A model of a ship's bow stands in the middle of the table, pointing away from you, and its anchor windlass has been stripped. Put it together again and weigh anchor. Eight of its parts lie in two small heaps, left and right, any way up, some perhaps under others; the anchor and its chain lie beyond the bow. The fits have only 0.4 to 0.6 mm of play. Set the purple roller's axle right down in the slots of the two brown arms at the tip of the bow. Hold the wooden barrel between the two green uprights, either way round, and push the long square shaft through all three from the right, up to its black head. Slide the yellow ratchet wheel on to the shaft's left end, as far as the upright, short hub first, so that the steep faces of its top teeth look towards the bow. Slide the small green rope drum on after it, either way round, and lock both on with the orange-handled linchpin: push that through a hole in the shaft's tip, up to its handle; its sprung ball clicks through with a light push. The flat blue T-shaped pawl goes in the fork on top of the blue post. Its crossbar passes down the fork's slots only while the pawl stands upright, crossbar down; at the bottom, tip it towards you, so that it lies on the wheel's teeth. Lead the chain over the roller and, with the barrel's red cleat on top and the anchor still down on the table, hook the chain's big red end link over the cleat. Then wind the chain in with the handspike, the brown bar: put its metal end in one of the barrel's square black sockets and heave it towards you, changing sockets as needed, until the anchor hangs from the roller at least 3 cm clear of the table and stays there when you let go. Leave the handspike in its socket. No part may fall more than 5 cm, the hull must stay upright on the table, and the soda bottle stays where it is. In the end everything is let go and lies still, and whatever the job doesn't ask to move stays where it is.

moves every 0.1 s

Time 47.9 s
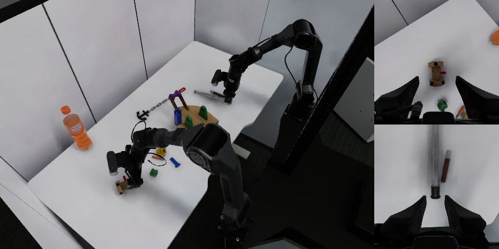C552 R551725470501598518539483591040 L445720362461591489466497594086

L528519510499490489500
L515509505499494494500
L507503502499497497500
L502500501
hold
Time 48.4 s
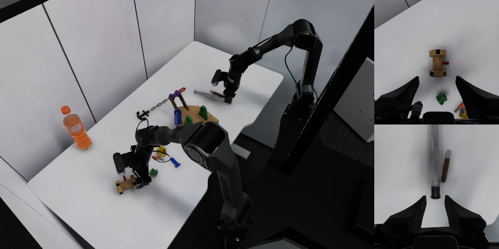C552 R551725470500598518539483590040 L450723364468594486460500592086

hold
R500513503 L495512500500499500479
R499527506 L489525499500499501479
R499531507 L488529498500500501489
R500530507 L488526498
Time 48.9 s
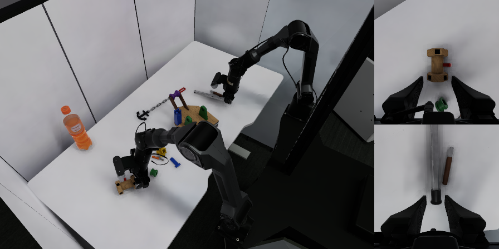C552 R551731471500599517541485590040 L448730364469594485459501591066

R500521505 L490518497
R500514504 L493512496
R500509503 L496507496
R501506502 L497503497
R502504502501498498500 L498502497
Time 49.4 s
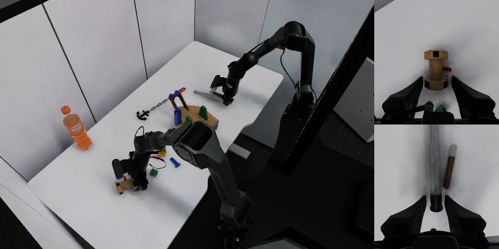C552 R551735471499599517541485590040 L447734363468594486460501592066

R502504502501498498500 L498502497
R502504502501498498500 L498502497
R502504502501498498500 L498502497
R501503501 L499501498
hold
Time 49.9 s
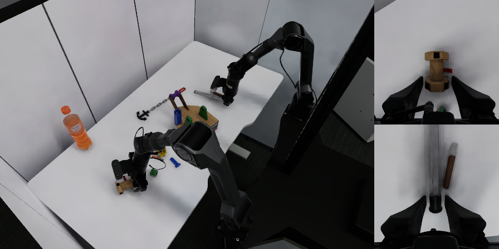C552 R551736472500598518540483590040 L446734363468594485460501592066

hold
hold
hold
R500499500500499500471 L500500500500500500470
R500499500500499500471 L500500499500500500470
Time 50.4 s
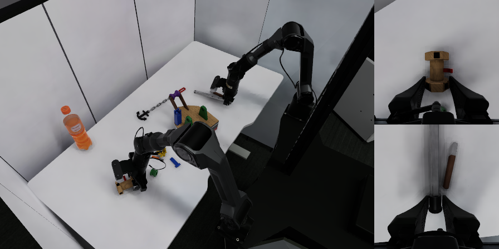C552 R551736472500598518540483590028 L446734363468594485460501592053

R500499500500500500483 L500500500500500500483
R500500500500500500487 L500500500500500500487
R500500500500500500487 L500500500500500500487
R500499500500500500487 L500500500500500500487
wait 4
R500482499499497501490 L501480502500502499490
R501464499499494501490 L501461504499504499490
R503460499500480502490 L503441519497517499490
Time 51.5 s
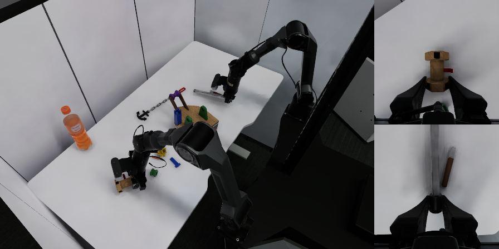C552 R552731472499598518533484593025 L446729363468594486463502593050

R505463499500469502490 L505430533496528499490
R506471499500460502490 L513432545495540498490
R509476499500457501490 L521438550496546497490
R509478498500457502490 L528448550496549496490
R508478498500457503490 L532455549497549496490
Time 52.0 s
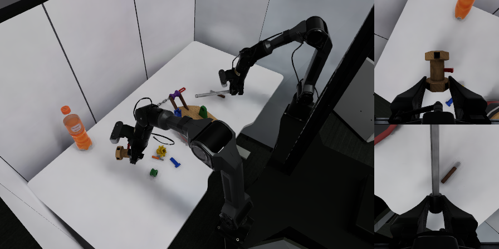C552 R555720473489598514479484597025 L452706380467594498518508598050

R506478498500456503490 L535463546498550498490
R505478497500456503490 L537467545499550499490
R499482492500465503490 L538470544500550500490
R494487486499474502490 L539472544500550501490
R491492486499487501490 L541473542501550503490
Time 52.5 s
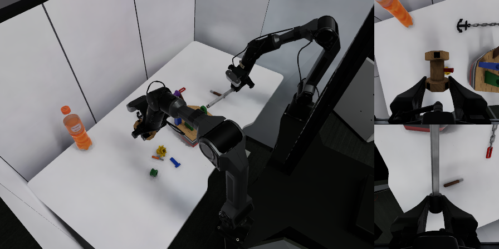C552 R556714472483598506435484574025 L467697396474595515576510564050

R489493490499495502490 L542474541502550504490
R491494493 L544475540503550505490
R494496496 L545476539504550506490
R495497497 L546480538505550507490
R496497497 L546482537507550508490
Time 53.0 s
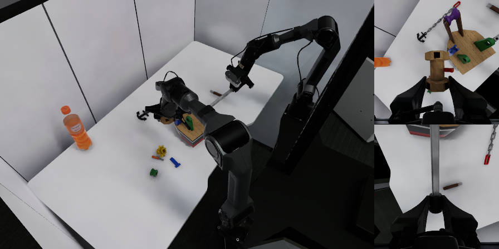C552 R555713470482598505432483571025 L483692409486594530599514502050

R496497497 L545487537508550510490
R496497497 L546491537510549511490
R496498497 L547501535510548513490
R498499498 L547508534511547514490
L538515528510538512490
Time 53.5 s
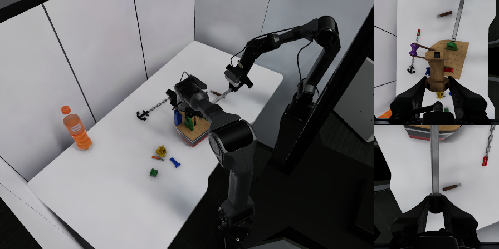C552 R554712470481598505433483572025 L500695420498589545576531442050

L528520522508528509490
L517517515505515505490
L510512510504507502490
L506503507503503500490
L505498506503501499490
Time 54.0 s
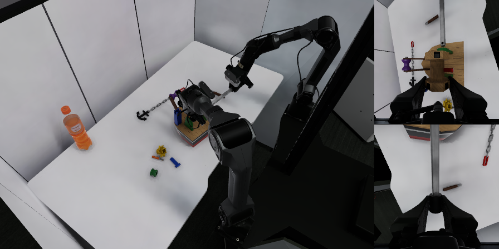C552 R554712470481598504433484572025 L504702423501588548562538431050

L505496506
L505496505
L505496505
L505496505
L504497504
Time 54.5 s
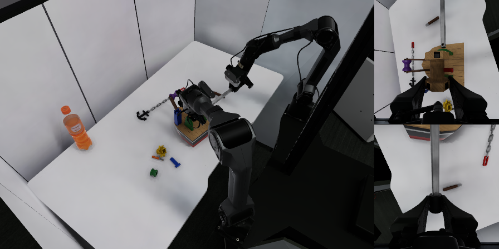C552 R554712470481598504433484572025 L505702424502587549562538431050

L503497503
L501498502
L501498501
L500498501
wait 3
L500500501
L500501502500501501490
hold
hold
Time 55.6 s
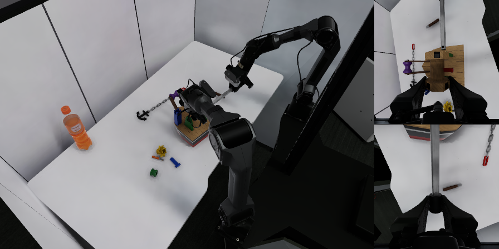C552 R554712470481598504433484572025 L506701425502587550562538431050

hold
hold
L500504500
L500507499
L500507498
L500509497
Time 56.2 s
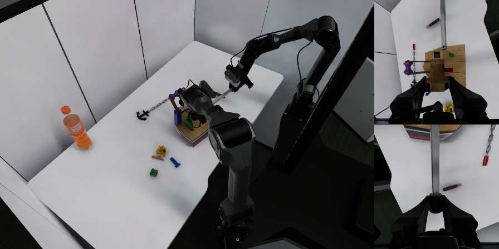C552 R554712470481598504433484572025 L505702425501586551561540431050

L501511497
L501510498
L501511497499499499490
L501513496
L500512496
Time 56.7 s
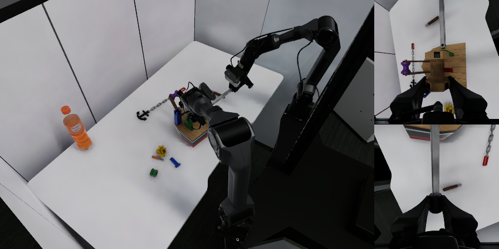C552 R554712470481598504433484572025 L505705425501586551560540431050

L500512497
L500512497
L500512497
L500513497498498498490
L500513497
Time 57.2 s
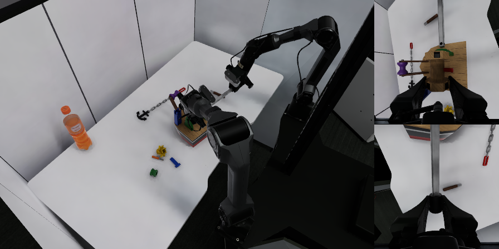C552 R554712470481598504433484572025 L505708425501586551560540431050

L501513497
L501512496
L501512496
L501512497
L501510497
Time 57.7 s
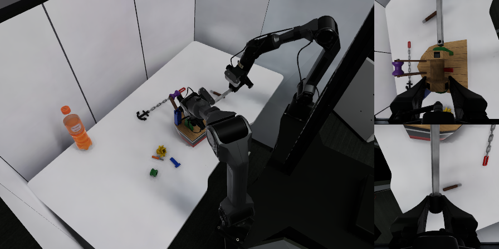C552 R554712470481598504433484572025 L505711425501586550561539431050

L501507496
L501505496
L501505496
L501505496
L502505496
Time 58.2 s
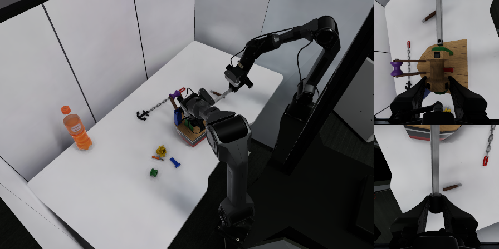C552 R554712470481598504433484572025 L505712425501586550561539431050

L501504497
L500502498
hold
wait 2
R498500498499500499490
R496500496497500499490 L500499500
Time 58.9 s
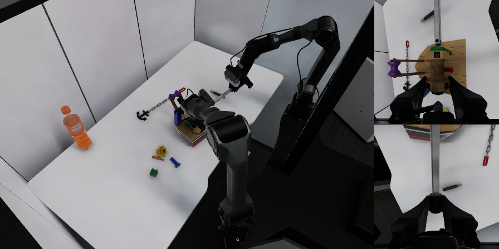C552 R553712470481598504433484573025 L505713425502587550562538431050

R497500497496500499490
R498500497497500499490
hold
hold
hold
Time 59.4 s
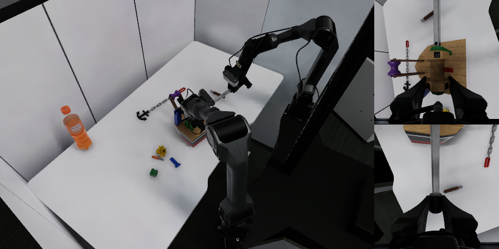C552 R552712468482598501433487573025 L505713425502587550562538431050

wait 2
R500500501502500500490
hold
R499500501
R499500500
R497499499
R496499499
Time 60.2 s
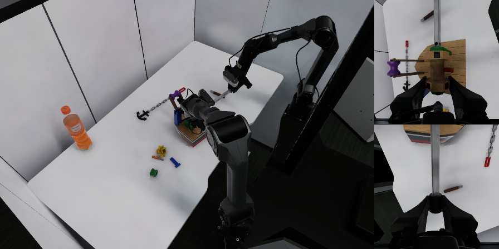C552 R552712468482598502433486573025 L506713425502587549562538431050

R496499500502500502490
R497500500500500500490
R497501500498500499490
R498501498
R500501496
